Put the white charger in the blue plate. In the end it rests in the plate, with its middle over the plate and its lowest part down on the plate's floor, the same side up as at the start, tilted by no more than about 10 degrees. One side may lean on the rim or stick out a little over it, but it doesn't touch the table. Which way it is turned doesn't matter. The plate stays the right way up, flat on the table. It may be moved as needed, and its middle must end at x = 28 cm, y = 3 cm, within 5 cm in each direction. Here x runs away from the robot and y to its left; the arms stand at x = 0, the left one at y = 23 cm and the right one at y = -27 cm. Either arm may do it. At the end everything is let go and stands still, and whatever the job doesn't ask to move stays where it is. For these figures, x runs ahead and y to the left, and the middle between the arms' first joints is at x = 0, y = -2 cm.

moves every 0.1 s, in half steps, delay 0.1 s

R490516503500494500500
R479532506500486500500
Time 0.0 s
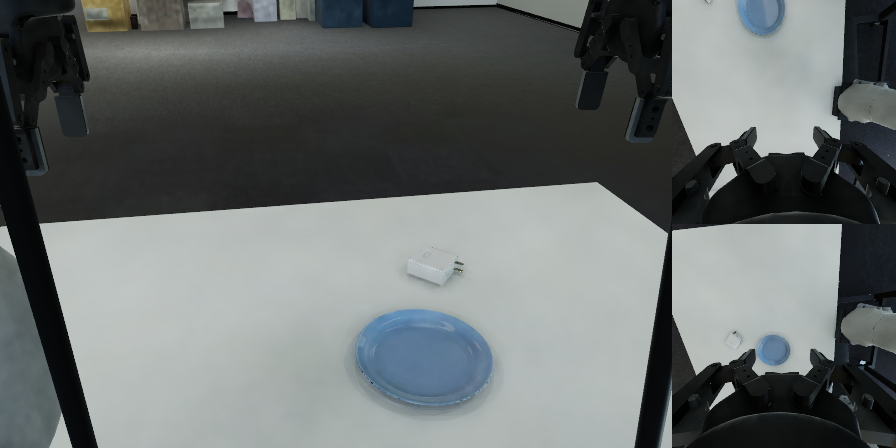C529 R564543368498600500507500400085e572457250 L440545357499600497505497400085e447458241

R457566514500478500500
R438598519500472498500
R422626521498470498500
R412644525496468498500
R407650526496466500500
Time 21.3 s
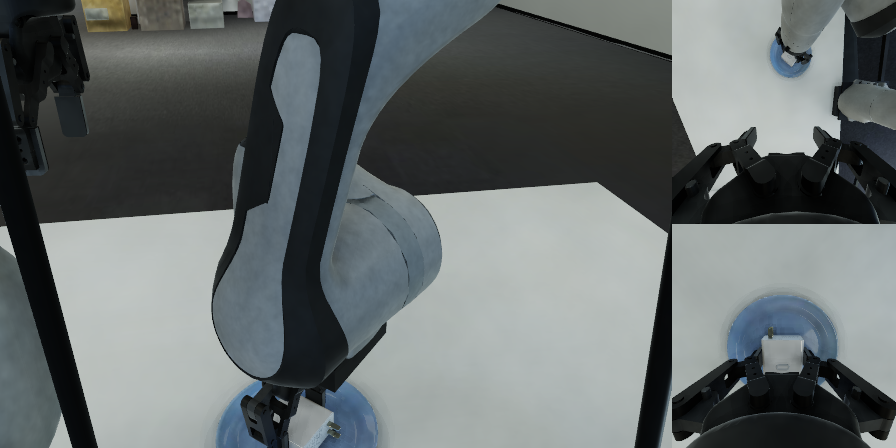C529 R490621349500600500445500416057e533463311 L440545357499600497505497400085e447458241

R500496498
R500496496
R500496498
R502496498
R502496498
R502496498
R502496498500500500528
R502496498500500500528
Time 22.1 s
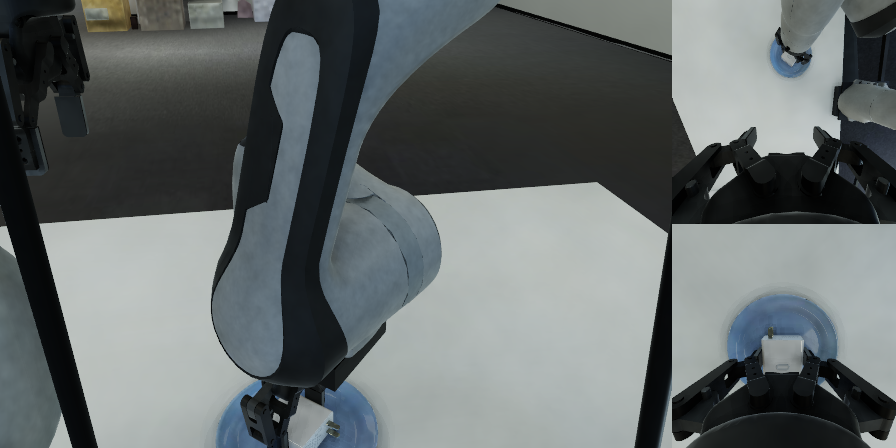C529 R489621349500600500445500416057e533463311 L440545357499600497505497400085e447458241

R502496498500500500528
R502496498498500500521
R504478496498500500511
R506462497
R506424495
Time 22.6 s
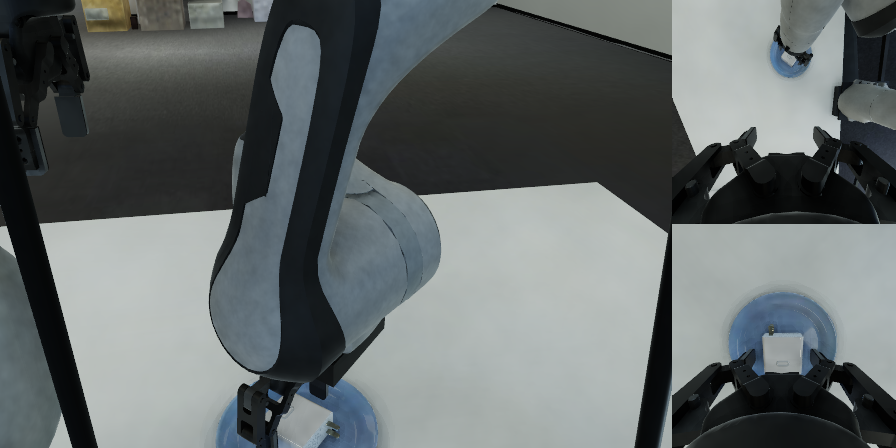C529 R489620349499600501445500416085e535462310 L440545357499600497505497400085e447458241

R508394495
R510374495
R514366495
R518388496
R521414494
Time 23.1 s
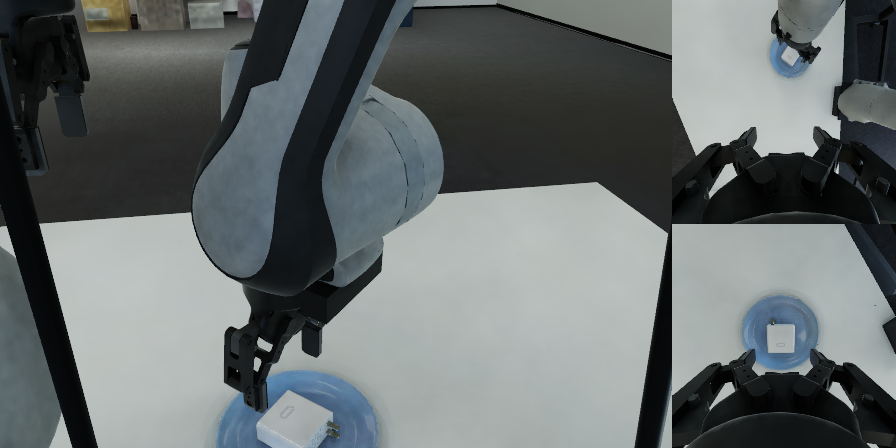C529 R487602349498600499446498416085e547455302 L440545357499600497505497400085e447458241

R523452494503500494500
R522480496503502492500
R520498498501502492500
R518506500501504492500
R516506501501504492500
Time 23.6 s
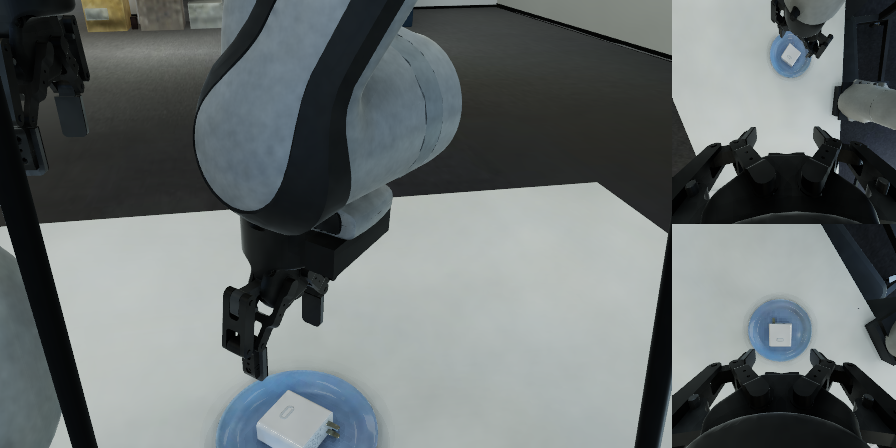C529 R488593348497600499447498415085e556451295 L440545357499600497505497400085e447458241

R514504503501504492500
R510504503501502494500
R506502503
hold
hold
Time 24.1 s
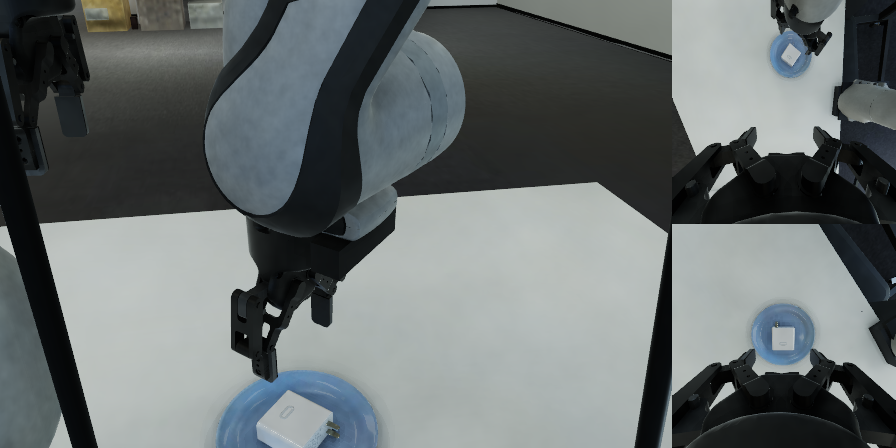C529 R490593348500600499446500416085e556451295 L440545357499600497505497400085e447458241

R496500500
R496500500
R496500502
hold
hold
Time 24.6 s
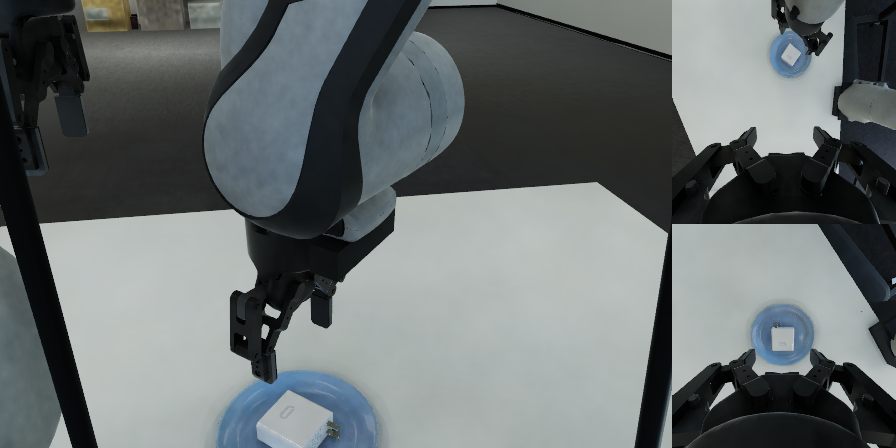C529 R490593348500600500446500416085e556451295 L440545357499600497505497400085e447458241

hold
hold
hold
hold
hold
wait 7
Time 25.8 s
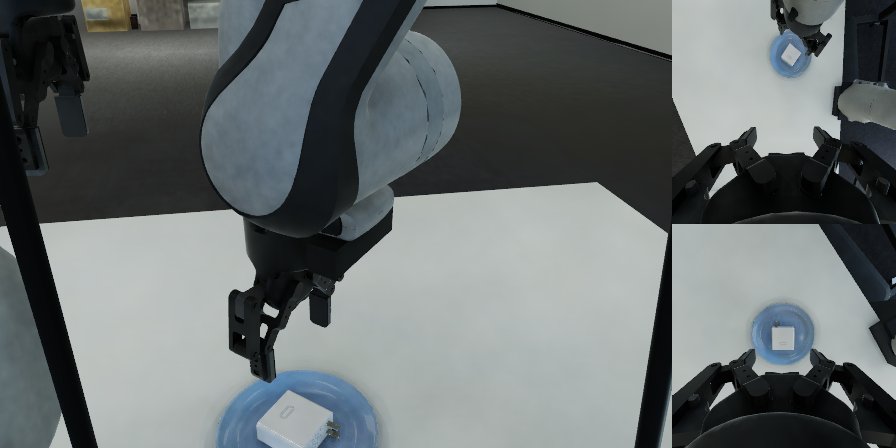C529 R490593348500600499446500416085e556452296 L440545357499600497505497400085e447458241

hold
hold
hold
hold
hold
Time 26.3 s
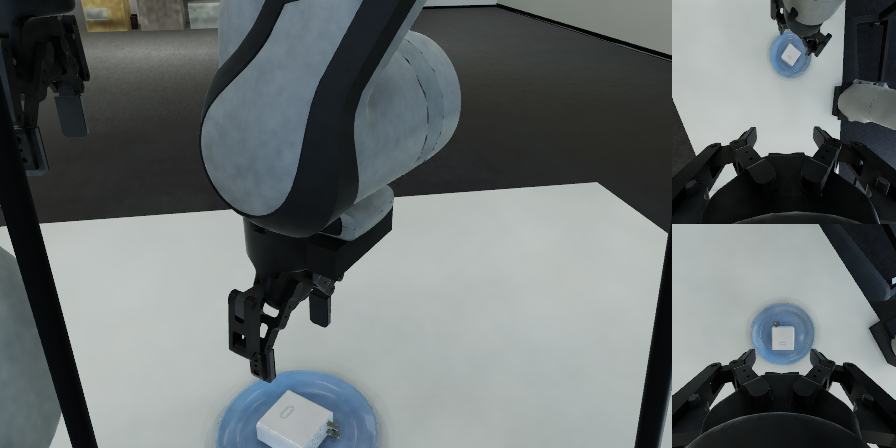C529 R490593348500600499446500416085e556452296 L440545357499600497505497400085e447458241

done
